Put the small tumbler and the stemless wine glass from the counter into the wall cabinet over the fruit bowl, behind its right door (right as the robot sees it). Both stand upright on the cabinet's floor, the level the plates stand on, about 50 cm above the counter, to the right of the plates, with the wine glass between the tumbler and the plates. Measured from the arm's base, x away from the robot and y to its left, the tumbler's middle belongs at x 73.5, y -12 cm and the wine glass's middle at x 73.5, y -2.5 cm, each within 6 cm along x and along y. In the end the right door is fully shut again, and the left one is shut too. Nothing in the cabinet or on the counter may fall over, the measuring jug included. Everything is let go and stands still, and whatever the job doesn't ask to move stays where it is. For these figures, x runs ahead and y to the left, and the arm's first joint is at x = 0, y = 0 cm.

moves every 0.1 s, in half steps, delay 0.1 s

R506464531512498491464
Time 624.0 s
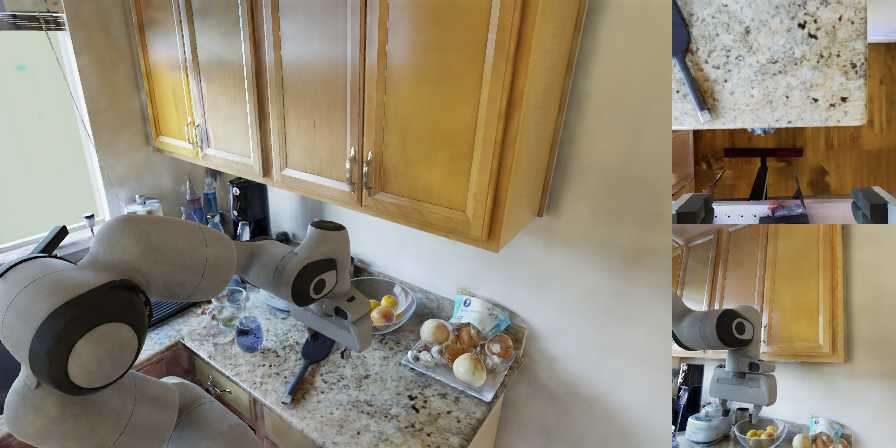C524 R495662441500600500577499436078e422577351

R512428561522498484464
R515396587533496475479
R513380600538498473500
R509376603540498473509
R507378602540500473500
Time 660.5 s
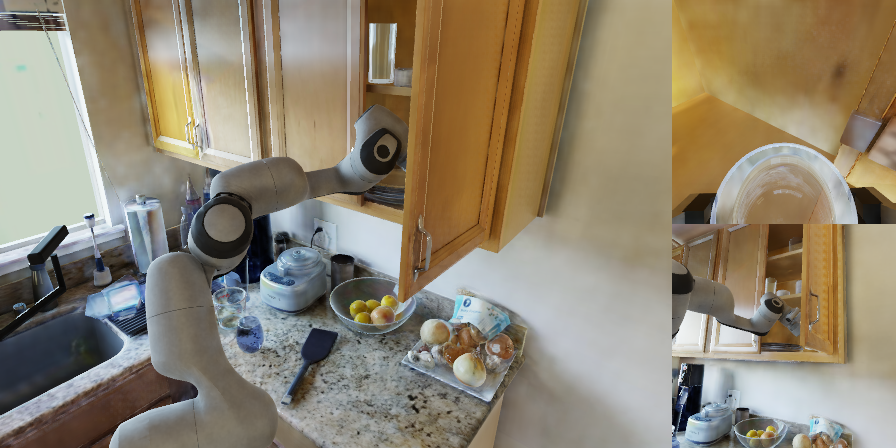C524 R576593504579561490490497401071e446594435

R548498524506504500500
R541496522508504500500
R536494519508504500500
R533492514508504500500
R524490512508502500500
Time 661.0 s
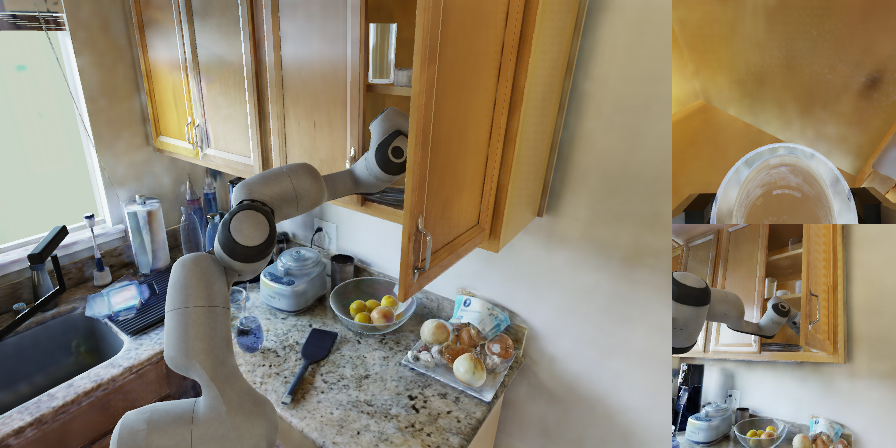C524 R583594506579561488488496401071e455598438

R519494509509502502500
R515498508509500502500
R514502507511500501500
R514502507511500501500
R512498505511500501500
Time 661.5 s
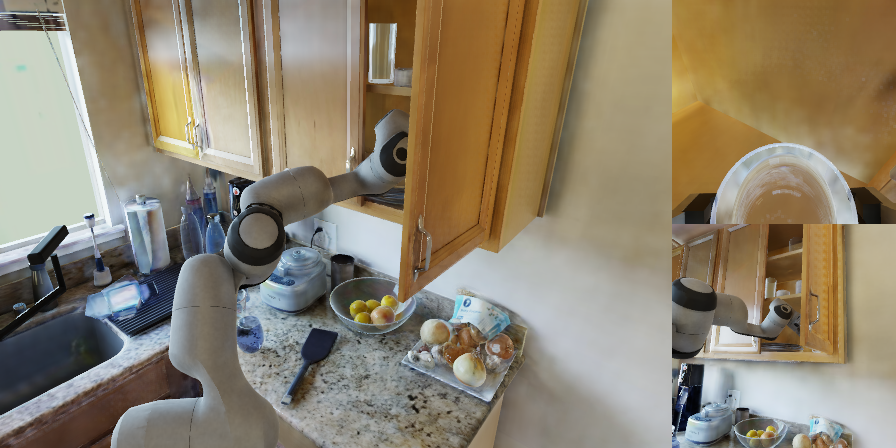C524 R586596507578561487487495401071e458601439

R510494506510500499500
R507490504510500499500
R505490505510500499500
R505490503511500501500
R507490502511500501500
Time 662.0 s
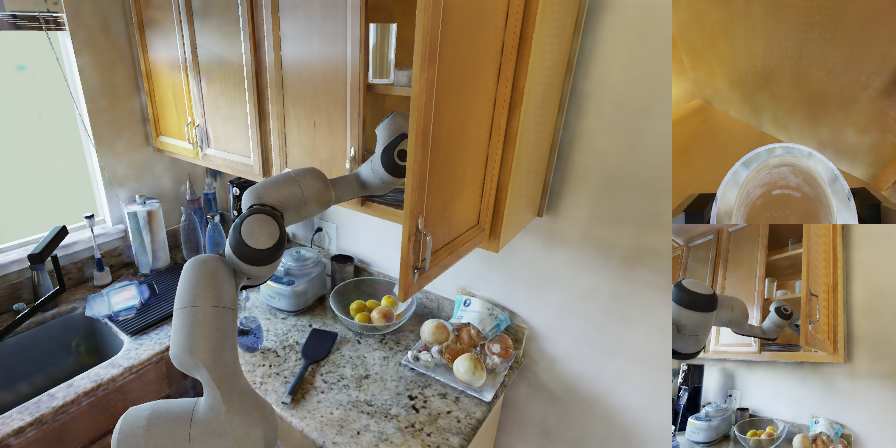C524 R586596508578561487487495401071e459601440

R507490502508500500500
R504492501506500500500
R502494501
R499496502
hold
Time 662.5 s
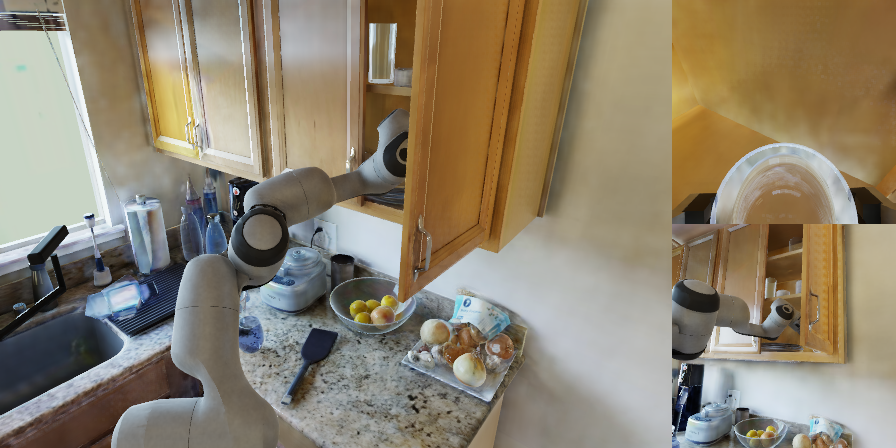C524 R587595508578561489486499401071e460601440

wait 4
R499506496
R499514496
R499516496
R499520496
R499516496500498500514
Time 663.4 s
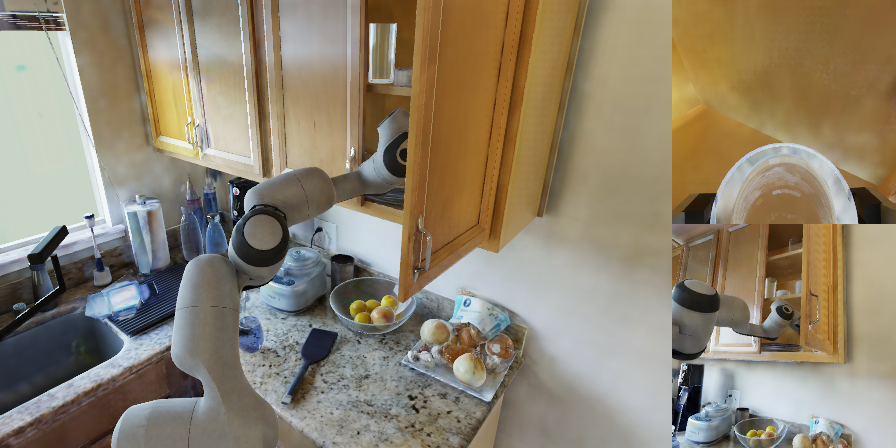C524 R587596508578561489487499401071e460602440

R497512497500498500507
R495510497500500500507
R495510495
R495510495
R495510495
R493506496
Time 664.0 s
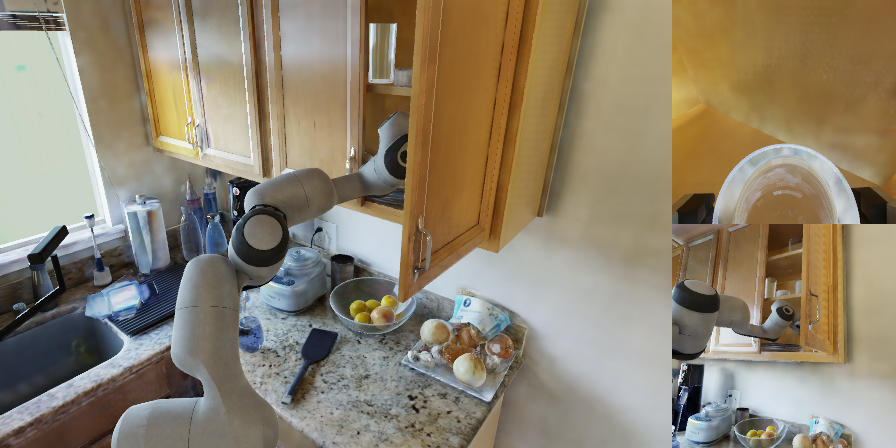C524 R588597508578561490487500401077e460601440

R491498496
R486486495
R484478496
R478470496
R474466497
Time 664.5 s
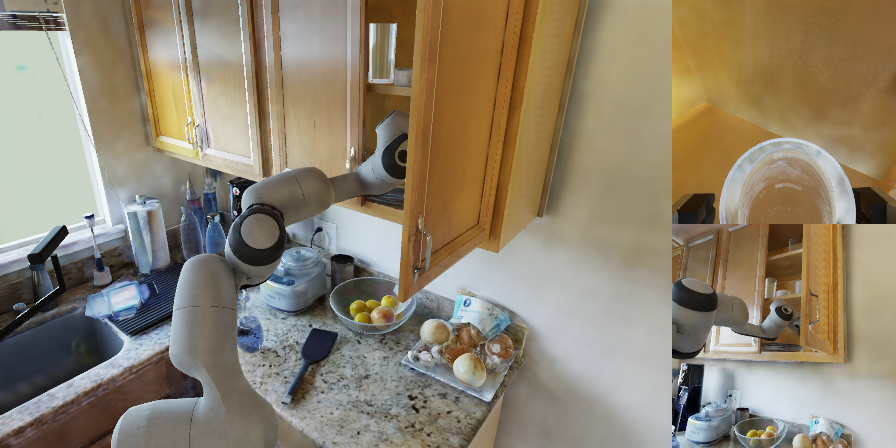C524 R586596509578561491488501401077e458600439

R450474484498496501500
R429482476496492501500
R413490468496488501500
R404502466495478503500
R401512465495472505500
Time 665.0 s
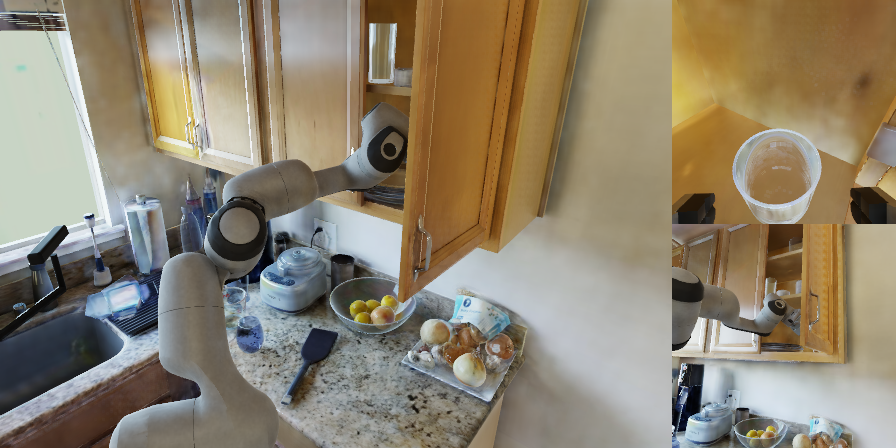C524 R574590508580560495492502400077e447595435

R416518467495472505500
R418526474493464506500
R419528483493454504500
R414530490493446504500
R412530495493442506500
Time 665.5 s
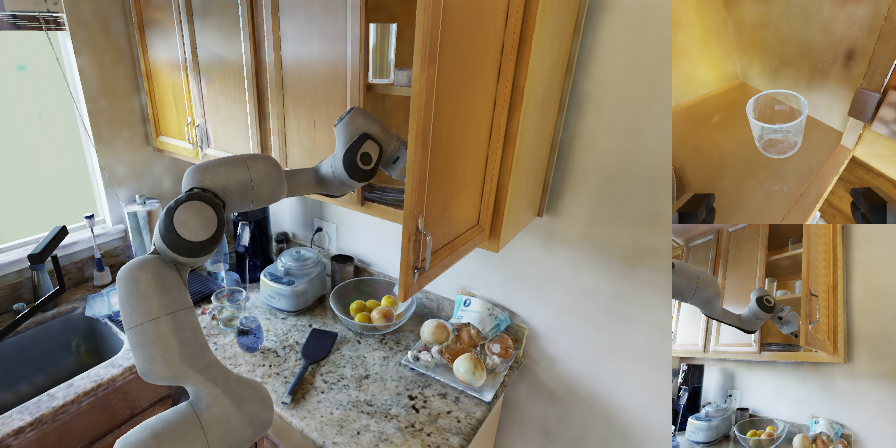C524 R557593505578561512514501401077e431585422

R412530497493440506500
R415530498495440505500
R415528500495440503500
R416528504497440503500
R415526506497440503500
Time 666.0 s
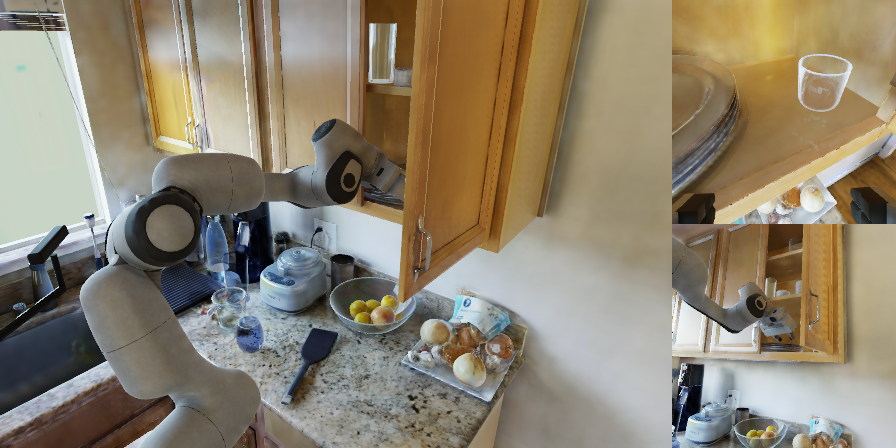C524 R541598506569564534545500411077e425578406

R415524508496442501500
R418524510498446499500
R420522511498450499500
R423522515497454497500
R426522516497456497500
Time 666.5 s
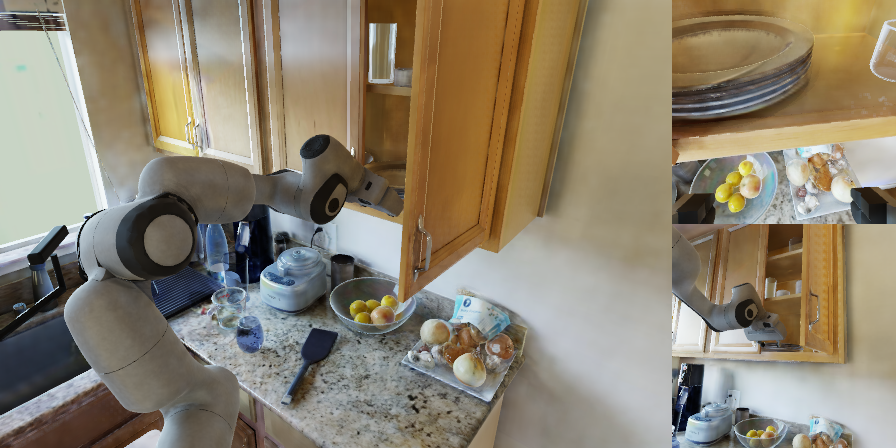C524 R524607509550568554572501431077e425573393

R429524519499460496500
R431528521499462496500
R435528522499466496500
R441530526499470496500
R444532530499472496500
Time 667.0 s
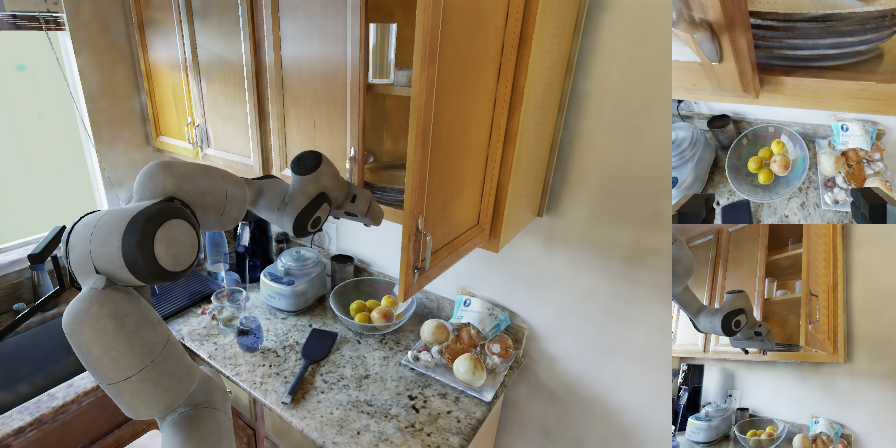C524 R507618513534571562588501452077e427572387

R448532531499474496500
R449534533499476496500
R449534534501478496500
R450534536501478496500
R448536539501478496500
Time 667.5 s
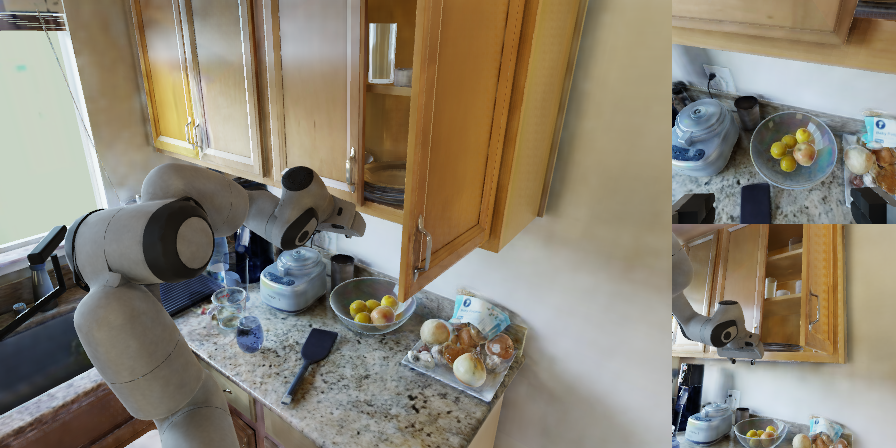C524 R496628518525573564593500464077e431572387

R447536541501478496500
R449534541501478498500
R449536541501478498500
R449538543499478498500
R451538542501478496500
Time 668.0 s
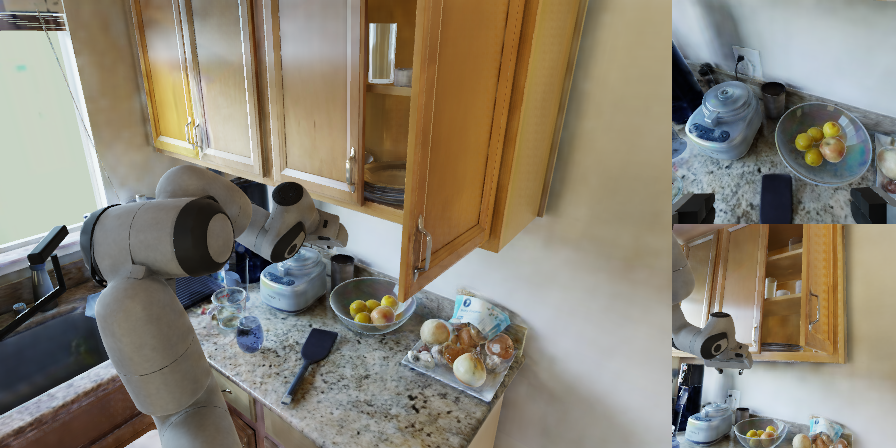C524 R483640524515575565597501476077e436571391

R453538540501478496500
R452540538501478496500
R454542535501478496500
R453544531501478498500
R452546530502480499500
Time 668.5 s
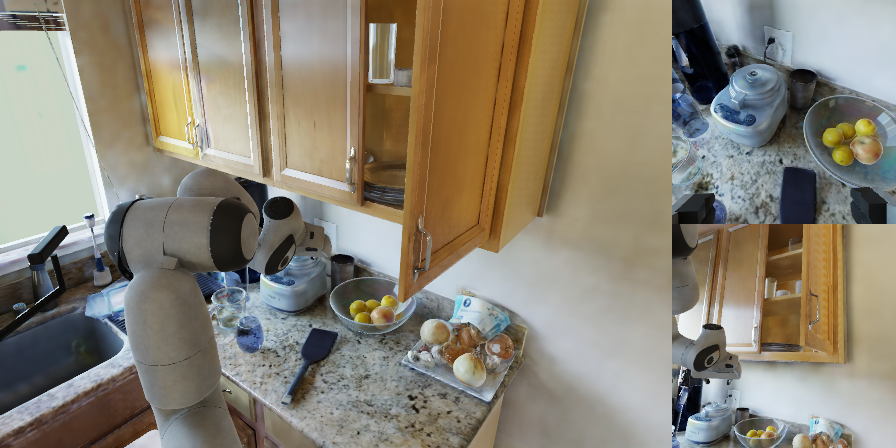C524 R470652529507577564599500490077e443572396

R452544528502480499500
R452546521504482499500
R451548517504482501500
R454550514504484501500
R458550507504484499500
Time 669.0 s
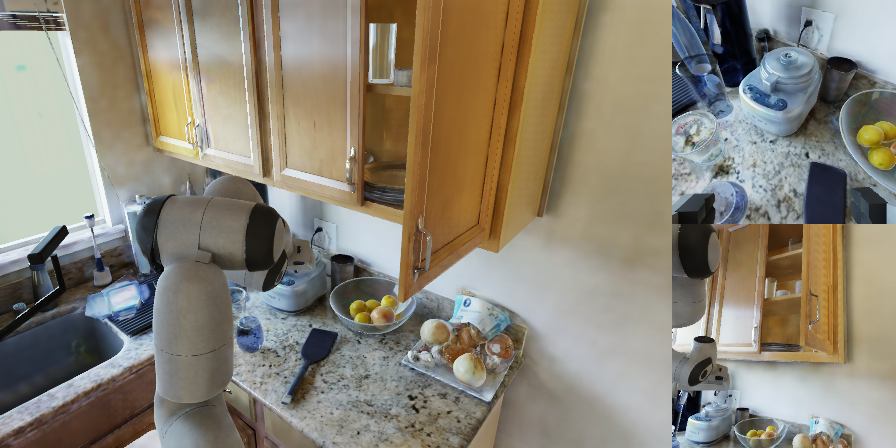C524 R457665530497578563600501504077e452574402

R461552502506484498500
R462550498506486498500
R464550495506486498500
R463552493505484497500
R465550495505484497500
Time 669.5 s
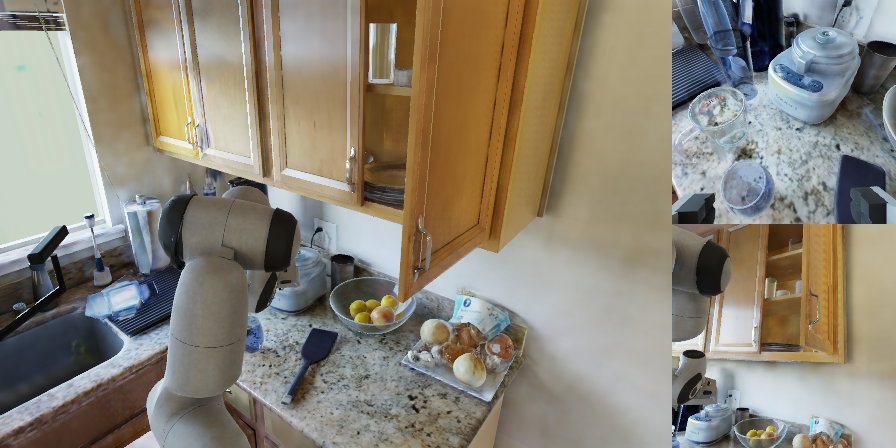C524 R445679527489578561599502515077e457578409

R467552501507484496500
R469554506507486496500
R473552514507486496500
R486534518507490494500
R496526530507494494500
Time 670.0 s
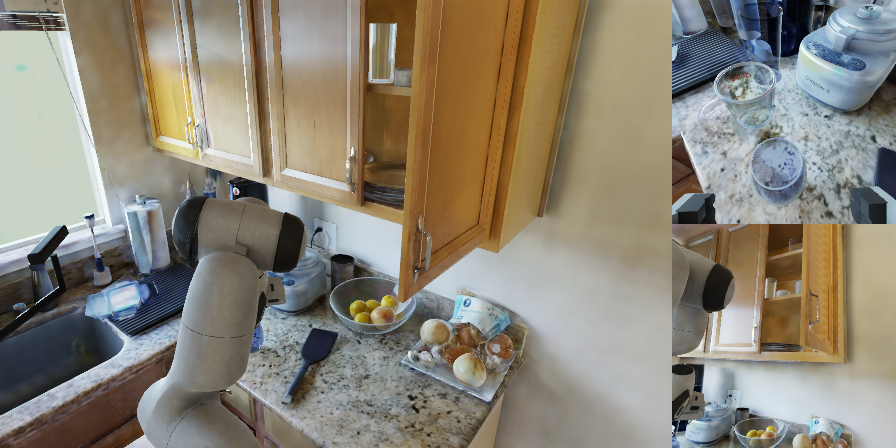C524 R434692523483578560597503524077e459582417

R505518540507498494500
R507512548507500496500
R508506552507500496500
R510504551508500498500
R514500550507500496500
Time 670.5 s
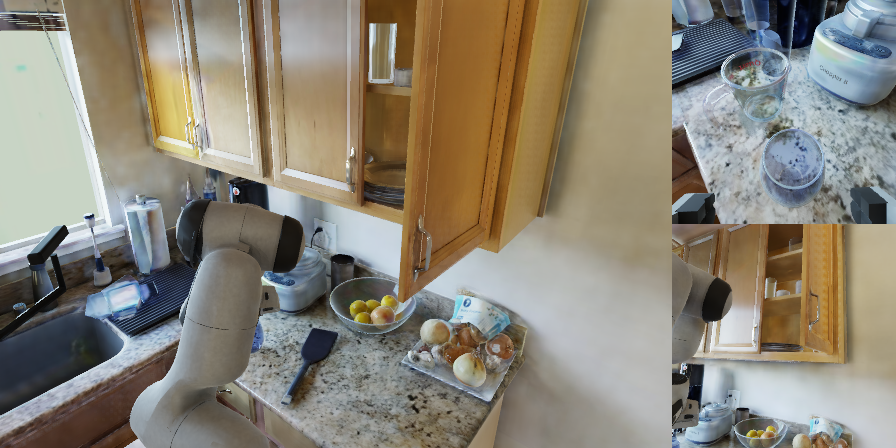C524 R430699523482579559596502526077e457586424

R515498548507502496500
R515496548507502496500
R514494546507502496500
R514492544508500498500
R520488542508502498500
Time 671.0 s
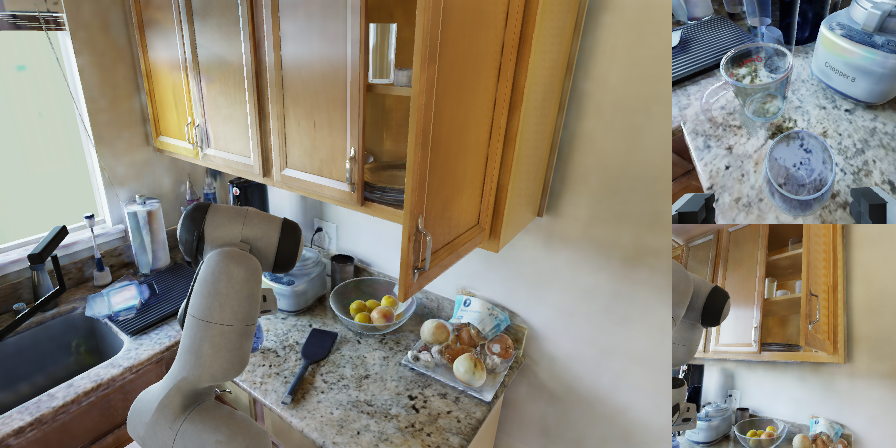C524 R428702526482579559596502527077e456588427

R523486539509502495500
R524482537509502495500
R522480535507502496500
R522478535507502496500
R524478535507502496500
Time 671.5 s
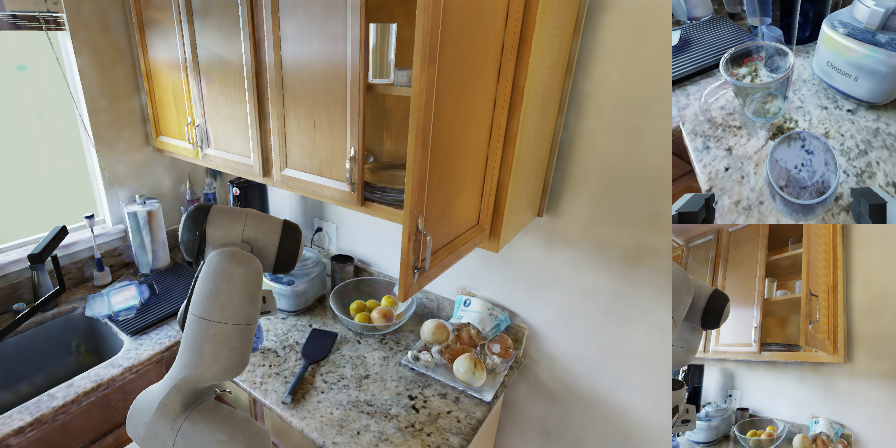C524 R428703526482578559596502527077e456589429

R521480532505500497500
R513488519
R506496509
hold
R499504498
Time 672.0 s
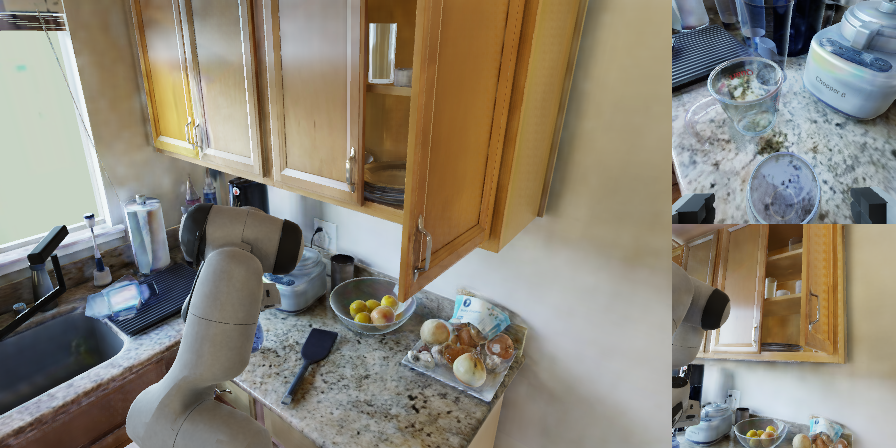C524 R431700531484576562597499526077e457590429

R499504496
hold
hold
hold
hold
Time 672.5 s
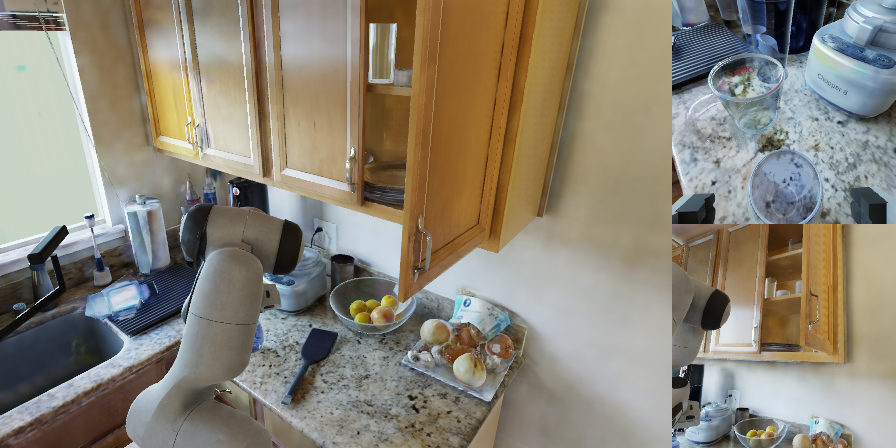C524 R431701531483577561596500526077e457590429

R500518508
R500538516
R500538516
R498548521
R494548524
R492540523
R490536523506502500500
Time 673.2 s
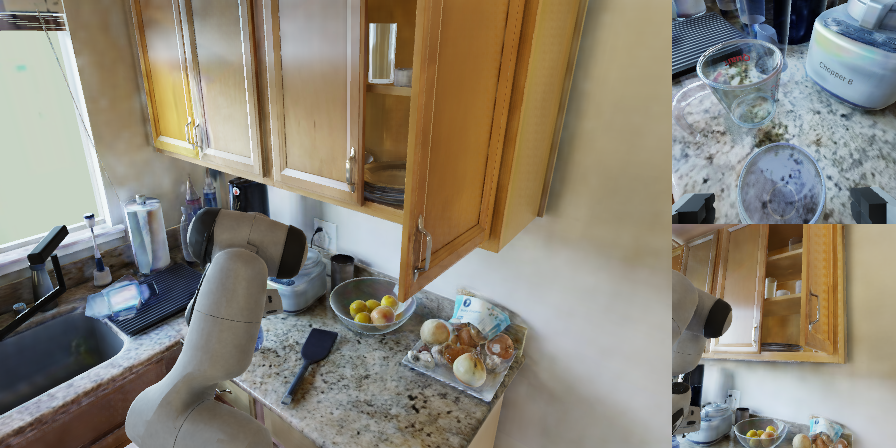C524 R431707533483578560596501527077e458594434

R491530521506502500500
R493526519506502498500
R496520516506502498500
R496518516506502498500
R495516514
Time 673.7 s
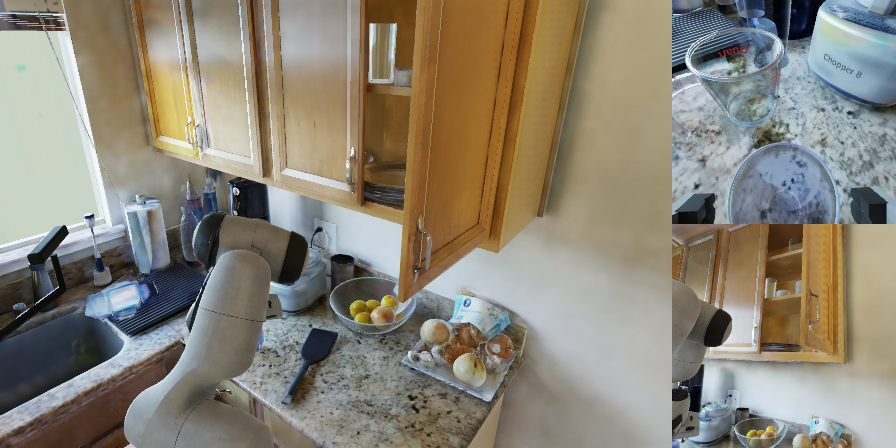C524 R430713535482578560596502527077e458599438

R495518514
R495518514
R495512512
R496508509
R496502507
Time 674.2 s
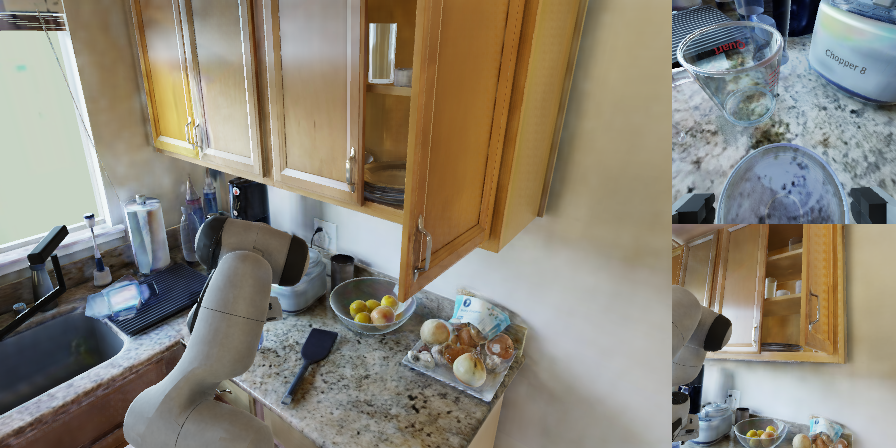C524 R430715537482578560596502527077e458601440

R497500505
R497500505
R497500503
R497500503
hold
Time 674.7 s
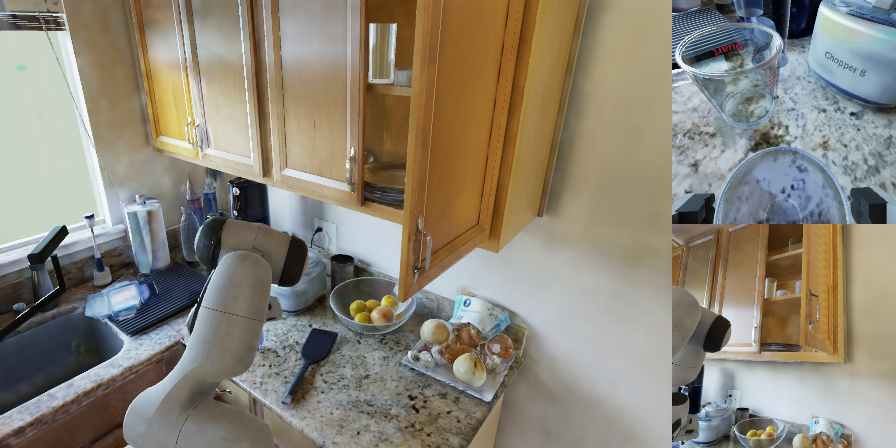C524 R430716537483577561596500526077e458602441

hold
hold
hold
hold
hold
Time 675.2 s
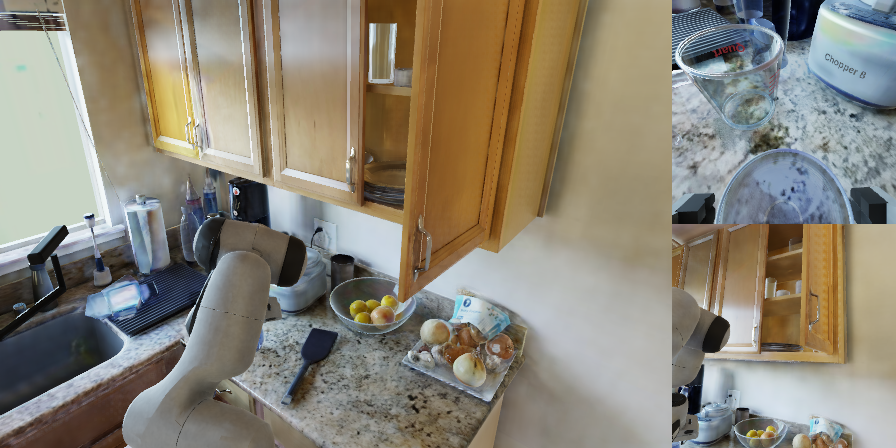C524 R430716537483577562597500526077e457602441

hold
R499500498500500500494
R499502498500500500494
R499488498500500500489
R499474498500500500494
R501436496500500500494
R502398491500500500494
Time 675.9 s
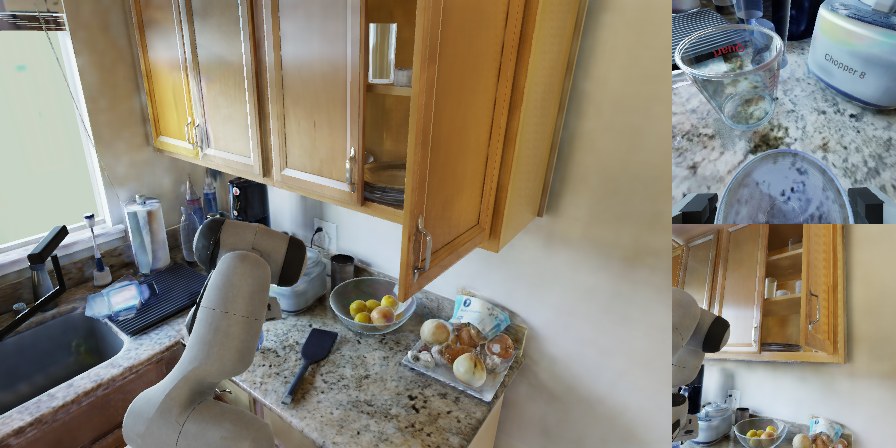C524 R430715538483576562597500526074e457601440

R505366486498500501504
R508350475496502501500
R521348461494506500500
R531354452493510498500
R539362446491512498500
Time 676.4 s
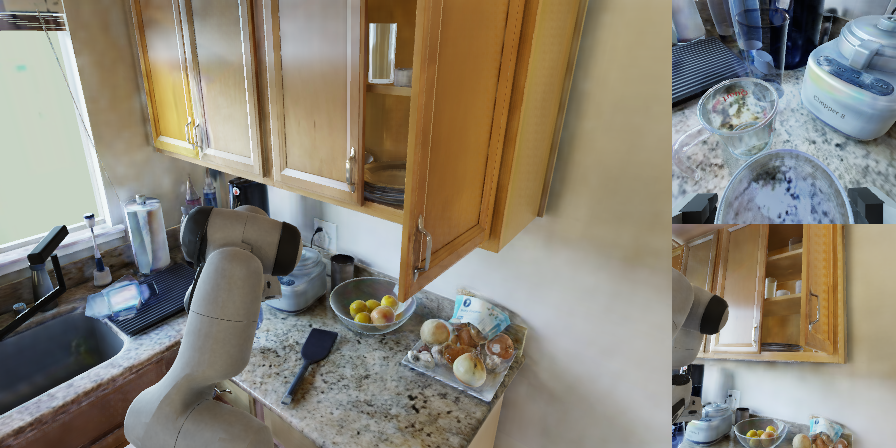C524 R431695540484575565597500524074e455591430

R543368443491514498500
R532406448493512498500
R521444455493508498500
R508478461493504498500
R503498466494502500500
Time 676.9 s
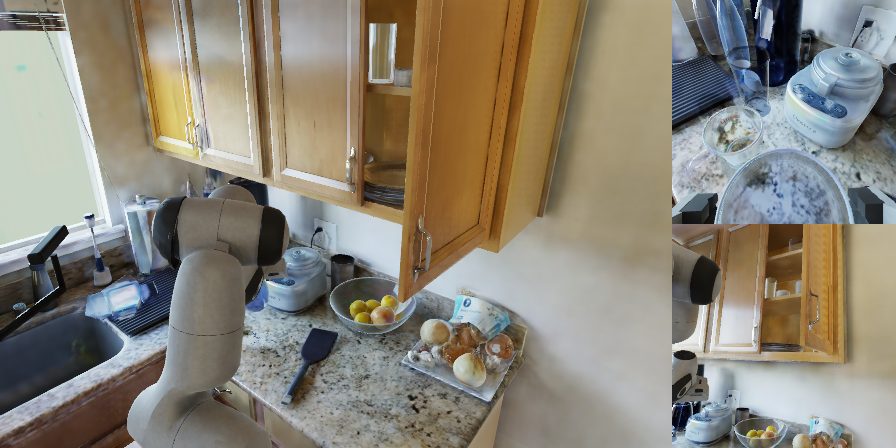C524 R436676537488575565598500518074e451580416

R503502472494502500500
R504498476
R503494481
R502490485
R499490490
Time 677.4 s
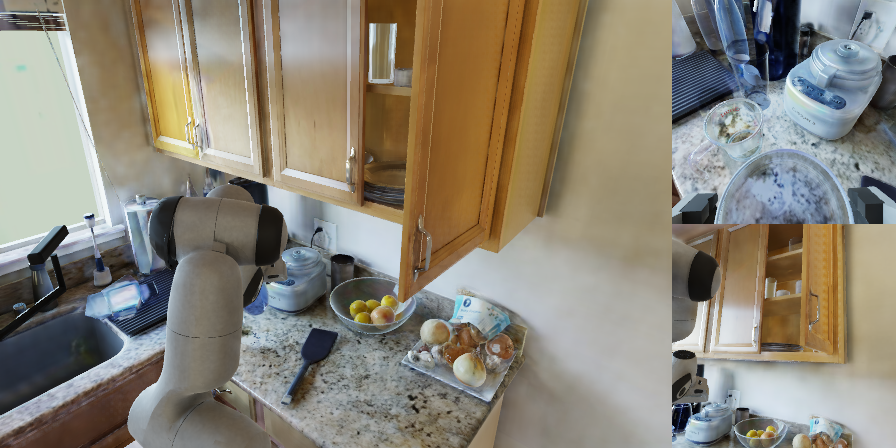C524 R436677534489576563598500518074e451579414

R499494496
hold
hold
R499504504
R499504504
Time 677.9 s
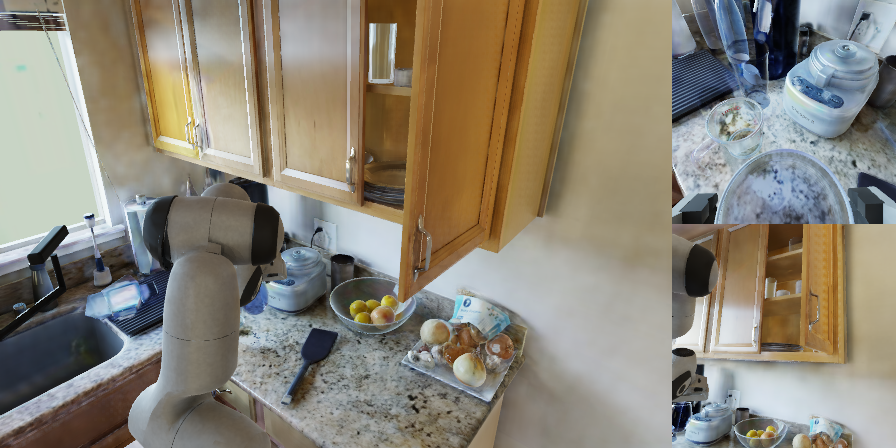C524 R436675533489577563599500517074e450578412

R499504504
R499504504
R499504504
R499504504
R499504504
R499504504
R499502504
R499502504
R499500504
R500498506
R500498506
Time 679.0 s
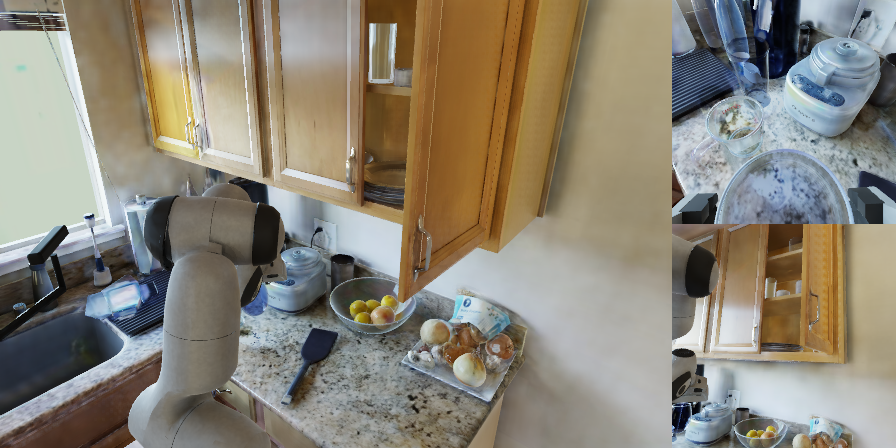C524 R436676532489577563598500517074e450578412

R502498506
R501498504
hold
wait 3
R518502474500508500500
R536504451500518500500
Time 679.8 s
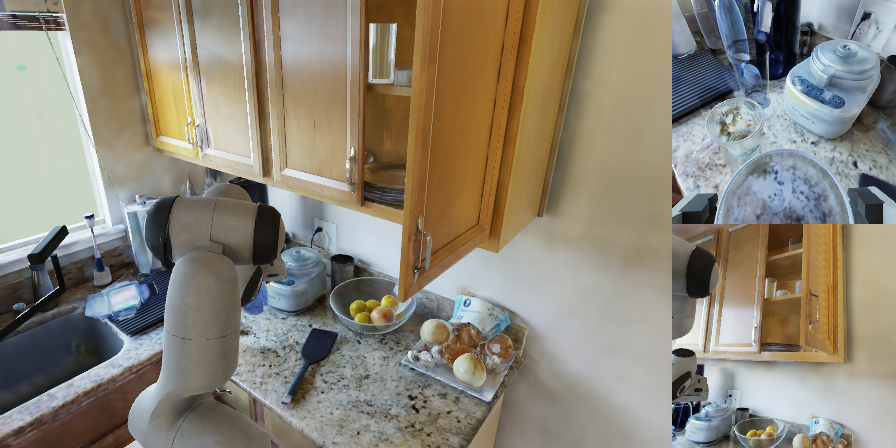C524 R436676533489577563598500517074e450578412

R551506428500524500500
R560504407498530499500
R563498396498532499500
R560492391499532498500
R557488389499534498500
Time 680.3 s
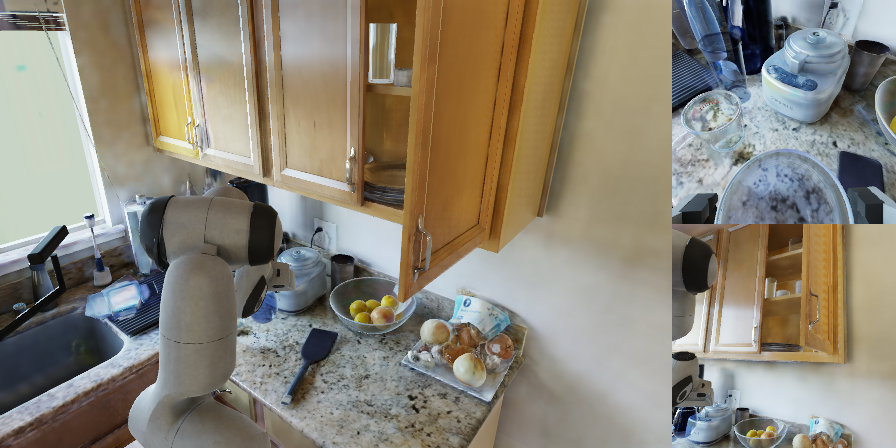C524 R445678525497577564600501504074e449576409

R560490386499534498500
R563490388497534497500
R568484392499536496500
R574478397499538496500
R571474402498534494500
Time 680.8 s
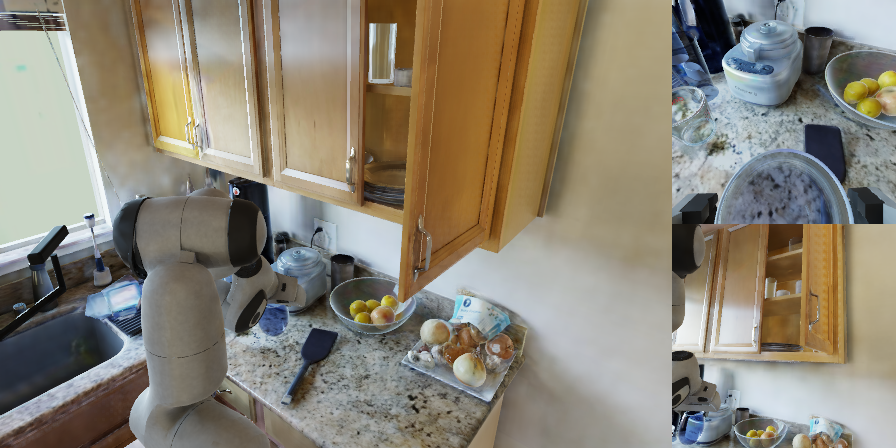C524 R456678510509577564598503483074e443573399

R575466409498534494500
R576460415496534493500
R585444423495540495500
R593432429495544495500
R602410439495550495500
